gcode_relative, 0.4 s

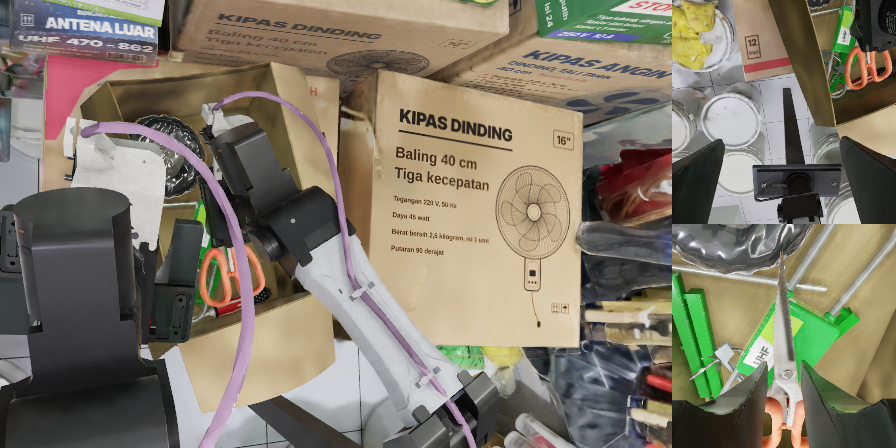R 364 96 50, 21 23 -95, 35 -93 -14, 24. L 276 233 301, 47 -1 -88, 1 -100 1, 87. Camera 275 230 851, 12 -35 -93, 6 -93 36

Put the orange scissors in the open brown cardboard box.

T1 G91 G1 X-0.9 Y-0.5 Z-24.1 A0.1 B-0.3 C0.8 S0.0
